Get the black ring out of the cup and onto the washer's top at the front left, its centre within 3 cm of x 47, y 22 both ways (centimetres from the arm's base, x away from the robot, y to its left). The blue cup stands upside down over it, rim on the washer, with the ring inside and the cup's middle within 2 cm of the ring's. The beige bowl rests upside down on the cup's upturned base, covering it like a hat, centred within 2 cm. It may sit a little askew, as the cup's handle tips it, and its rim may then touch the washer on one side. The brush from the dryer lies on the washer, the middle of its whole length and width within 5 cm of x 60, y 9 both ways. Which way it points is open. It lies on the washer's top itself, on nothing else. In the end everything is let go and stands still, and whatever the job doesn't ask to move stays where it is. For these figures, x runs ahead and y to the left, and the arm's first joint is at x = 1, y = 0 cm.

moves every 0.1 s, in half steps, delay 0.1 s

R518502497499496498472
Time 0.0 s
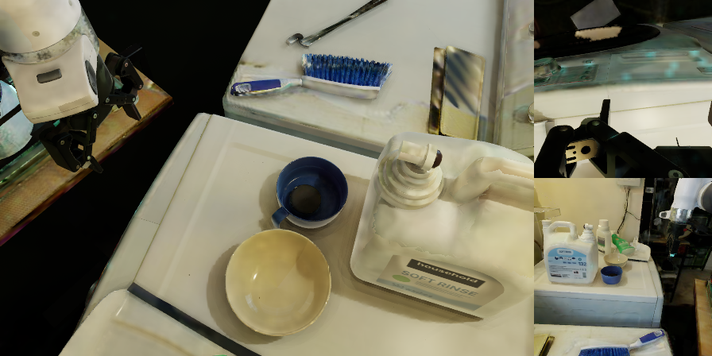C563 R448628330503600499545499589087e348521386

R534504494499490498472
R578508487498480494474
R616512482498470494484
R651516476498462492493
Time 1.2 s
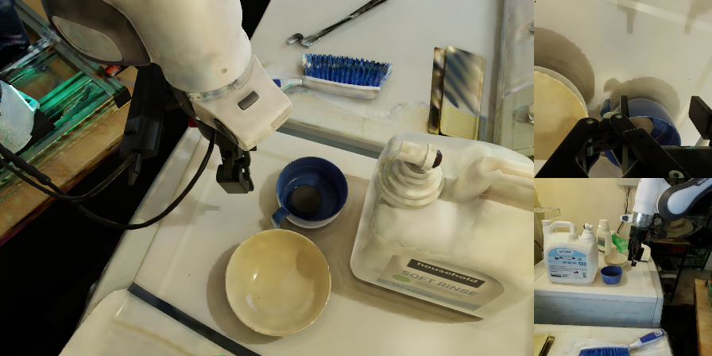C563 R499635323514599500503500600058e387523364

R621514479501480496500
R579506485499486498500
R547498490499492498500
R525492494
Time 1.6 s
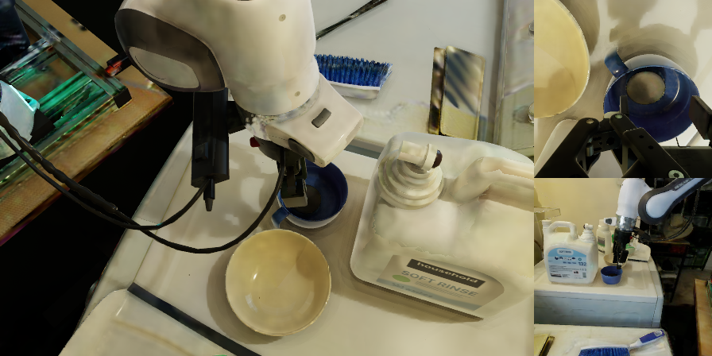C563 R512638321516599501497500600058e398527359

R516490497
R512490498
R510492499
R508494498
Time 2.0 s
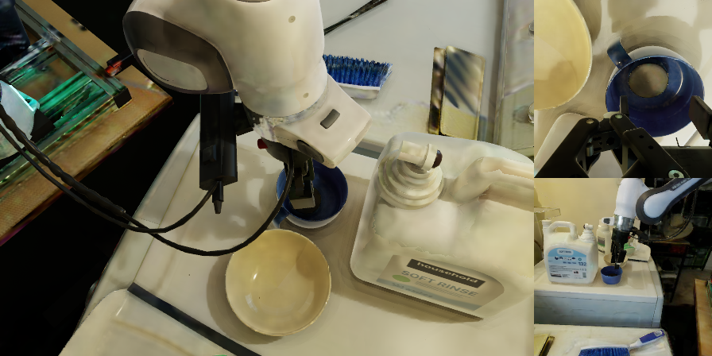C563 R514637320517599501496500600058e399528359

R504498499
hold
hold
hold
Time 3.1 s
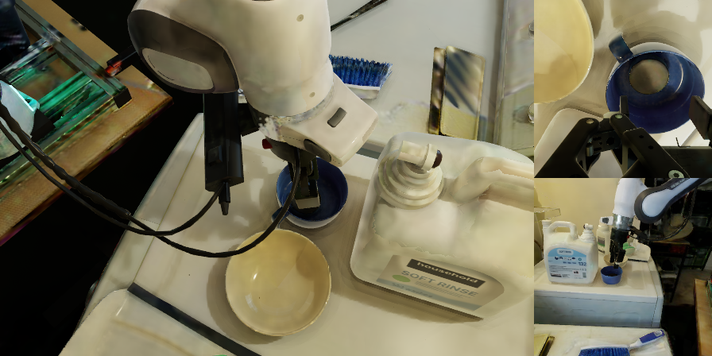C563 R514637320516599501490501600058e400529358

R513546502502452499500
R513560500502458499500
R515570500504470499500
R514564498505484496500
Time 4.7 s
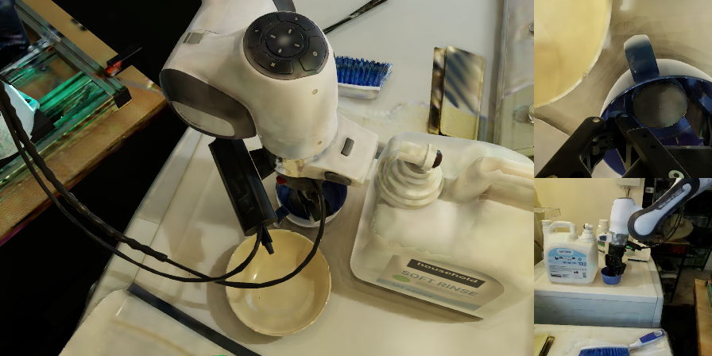C563 R516654321513599505465500594051e408534354

R504502499
hold
hold
hold
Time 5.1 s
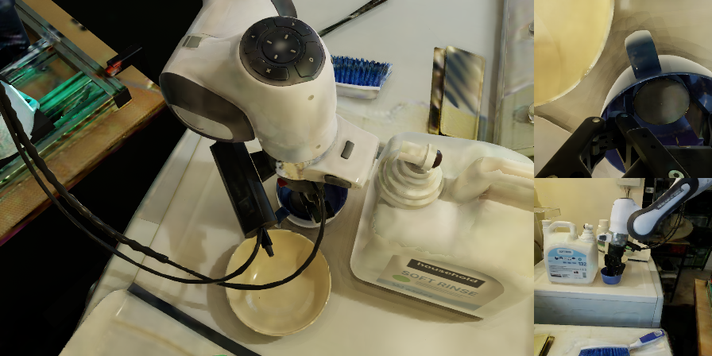C563 R517654321515599506466500594051e408534353

R496502501
R496502501500500500460
R496502501500500500460
R496502501500500500460
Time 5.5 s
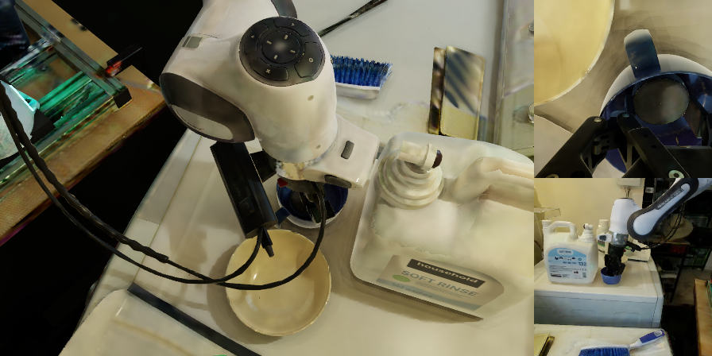C563 R517654321515599506466500594048e408534353

R496502501500500500460
R496502501500500500460
R496502501
R496502501
R496502501
R496502501
R496502501
R496502501
R496502501
R496502501
R496502501
R496502501
R496502501
R496502501
R493500506
R493498512
R488496531
R485494546
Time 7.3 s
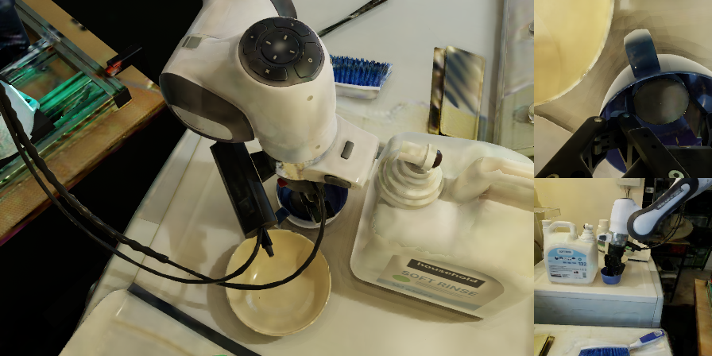C563 R517654321515599506465500594048e408534353

R480494565
R472494575
R470494576
R469492572
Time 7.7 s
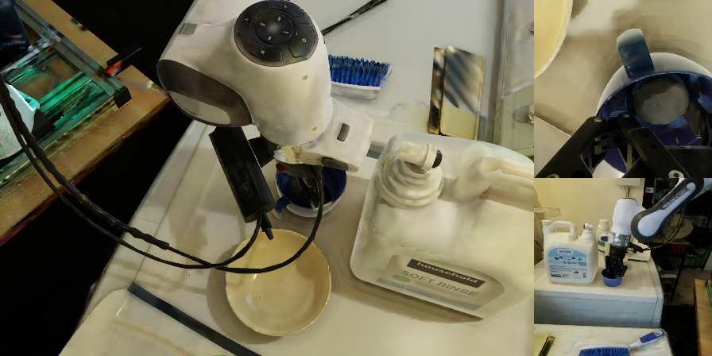C563 R516653329516599506464500593048e406533355

R472476554
R477460536
R483426520
R486396508499506502490
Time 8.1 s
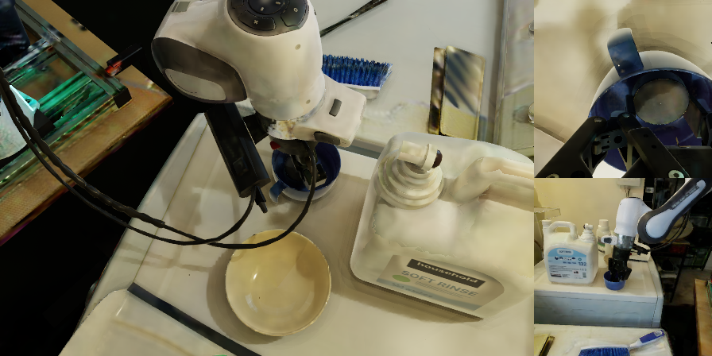C563 R515651334516599506463500593048e403530358

R487392504499506502490
R489396503499506504490
R490426503499504504490
R492454502501504504490
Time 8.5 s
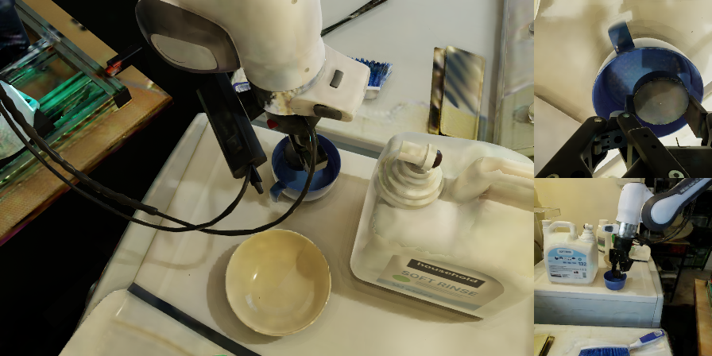C563 R514640335516598505464501593048e399527361

R494474502501504504490
R494482502502506506490
R494482502502504506490
R494482502501504504490
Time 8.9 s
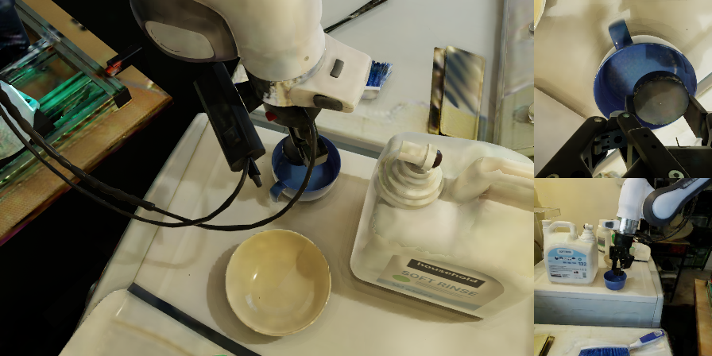C563 R513638335516599506464500593048e397527361

R498482501
R500484500
R498488501
R499494502
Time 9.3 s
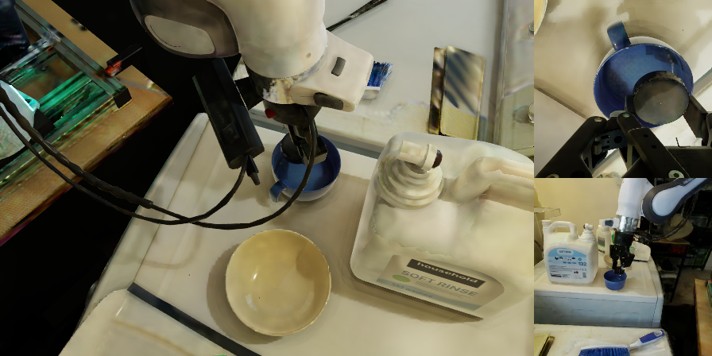C563 R513636335515599506465500594048e397526362

hold
hold
hold
hold
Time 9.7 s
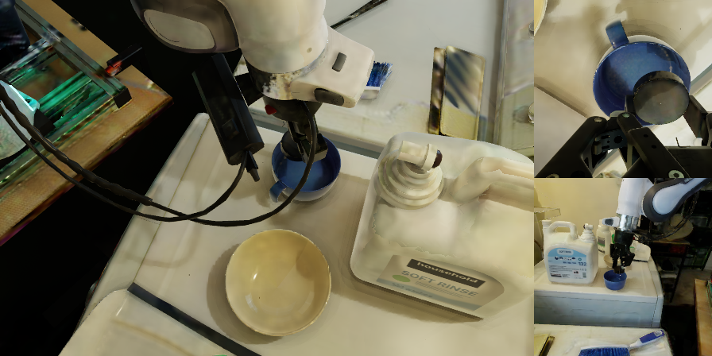C563 R513635335515599506465500594048e396526362

R499504498
R499504498
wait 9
R482500503500494500490
R465500508500488500490
R418500520500472500490
R376494533499458498490
R358502536499454496490
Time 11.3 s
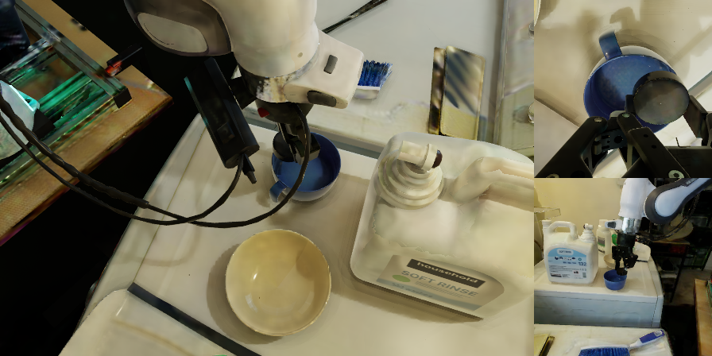C563 R506638337512599508456498590048e393525364

R355514533499456496490
R388544523498468494490
R425570514498480494490
R457578504498488494490
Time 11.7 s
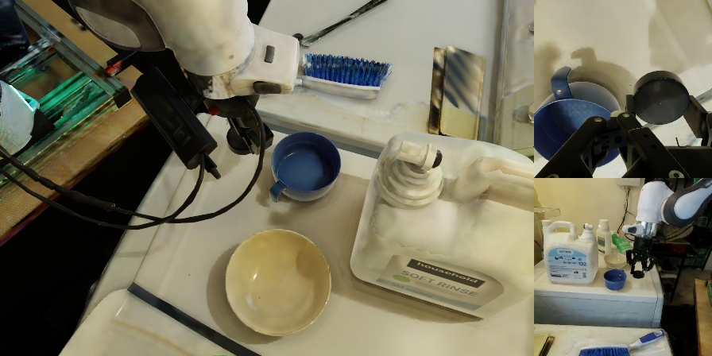C563 R491642342510599510441498581048e384521368

R482574501501494496490
R498552499
R506534500
R510516499
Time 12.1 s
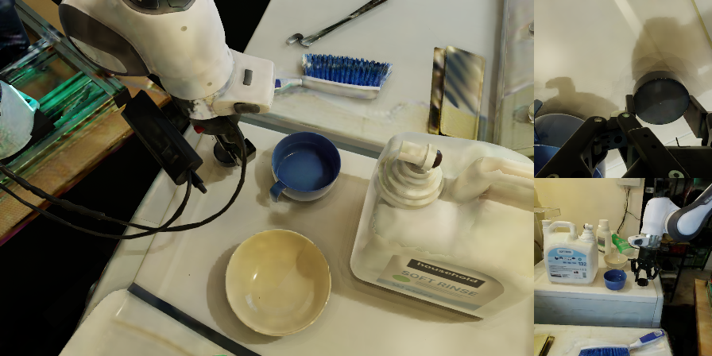C563 R486652342510599510439499579048e386522367

R510504499
R510500499
R508498500
R508498500
R508498500
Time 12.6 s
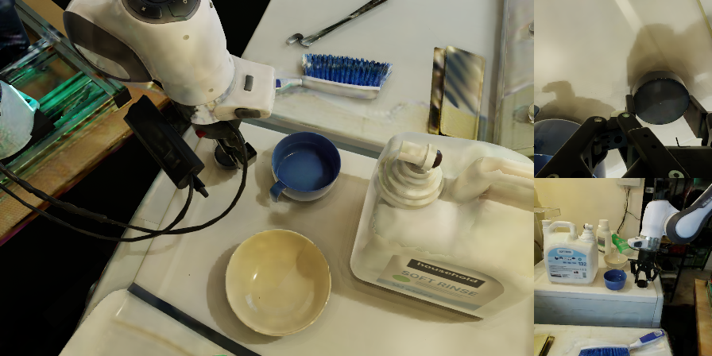C563 R486654342511599510439499579048e387522366

R506498500
R504500501
hold
hold
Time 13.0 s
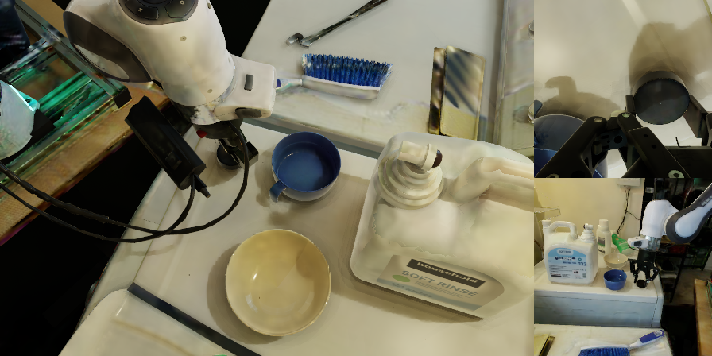C563 R487653342512599510438500579048e387522366

hold
hold
hold
hold
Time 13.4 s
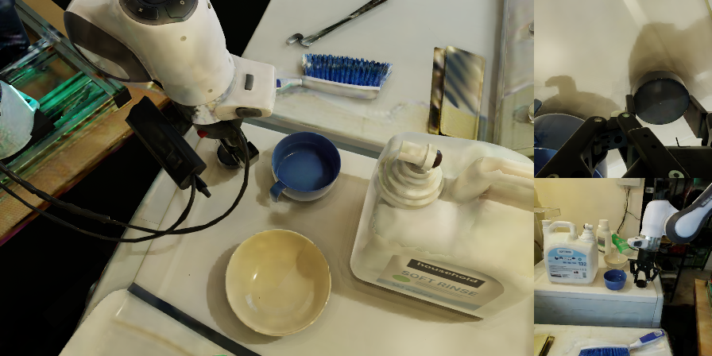C563 R487653342512599510438499579048e387522366

hold
hold
R500498500498500501516
R500498500498500501516
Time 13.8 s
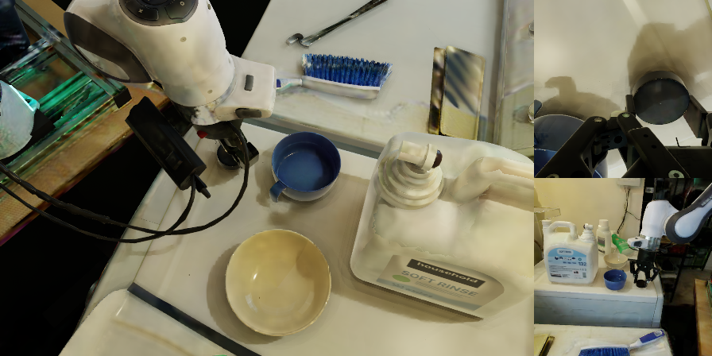C563 R487654342512599510438499579048e387522366

R500500500498500501516
R499500498498500501511
hold
hold
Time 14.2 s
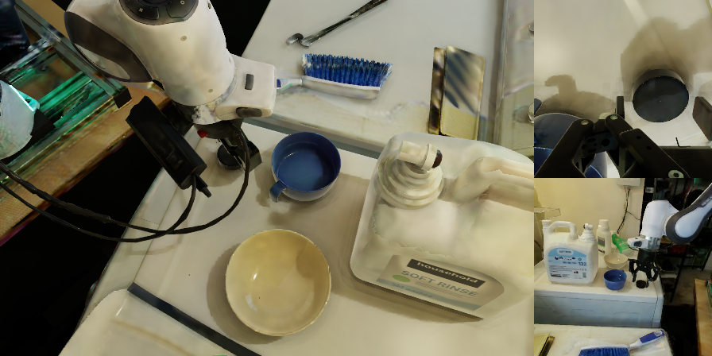C563 R487654342512599510438500579064e387522366

hold
hold
hold
hold
hold
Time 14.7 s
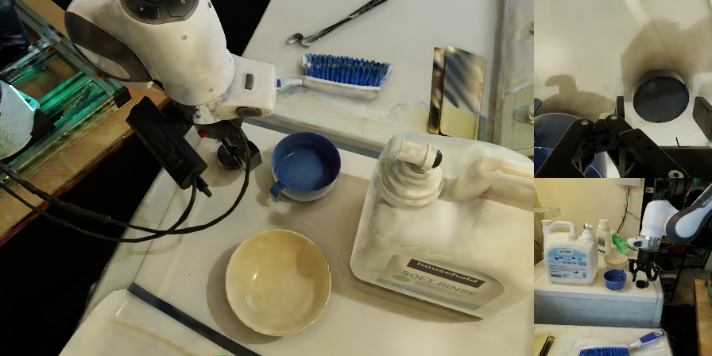C563 R487654342512599510438500578064e387522366

hold
R500484500
R500470500
R503438491501498498500
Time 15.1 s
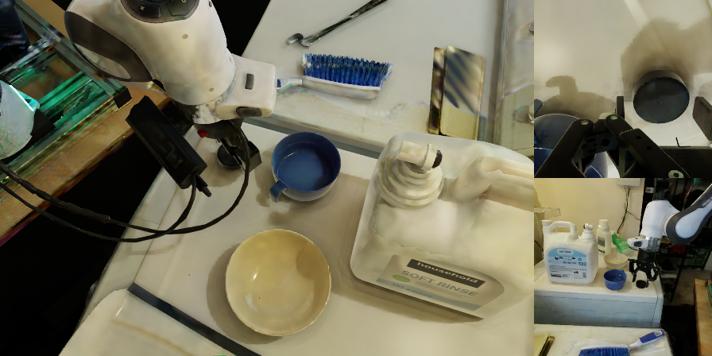C563 R487653342512599509438500579064e386522367

R509408483503496497500
R524402449510492493474
R537408420515484487474
R552440393522480483477
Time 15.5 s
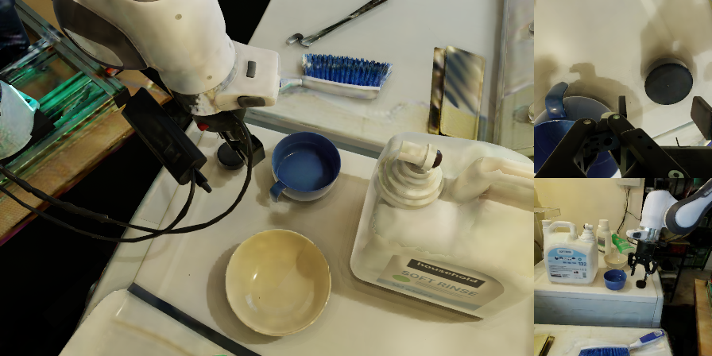C563 R490644338515598509437502578057e384521367

R563472381525476480487
R563498402525478484500
R559516426521482487500
R550516464517486493500
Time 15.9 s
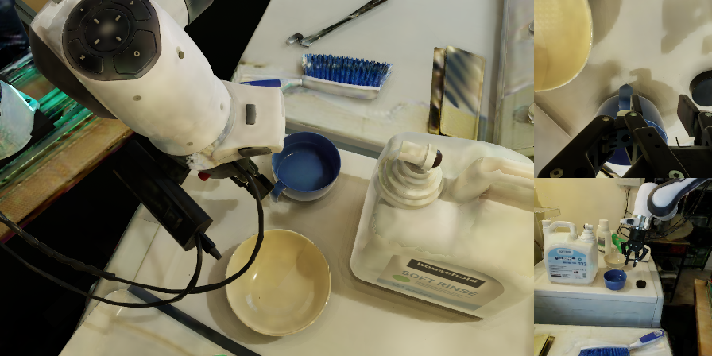C563 R495639318523596519432502573038e388523361

R539508492513490494500
R529498508509492495500
R520490513509492495500
R517486516509492495500
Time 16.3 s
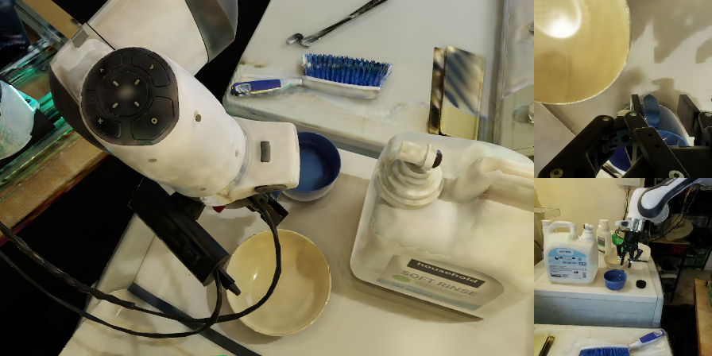C563 R498641316523595521430501572038e392525358

R515486516509494495500
R514490511506496498500
R508496506
R505502503
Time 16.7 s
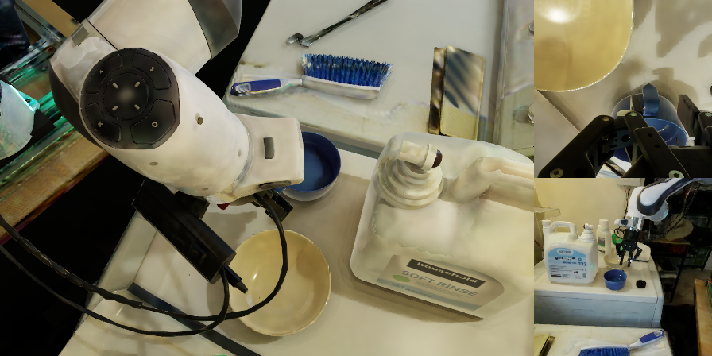C563 R500639317524594524429500570038e393525357

R502504501
R500504500
hold
hold
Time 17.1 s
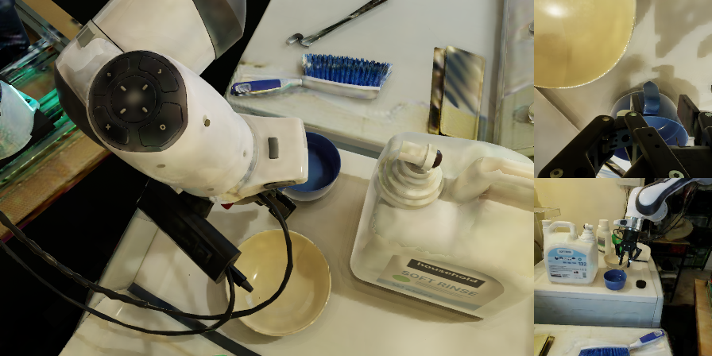C563 R500640318523594525428499570038e393526357

hold
hold
hold
hold
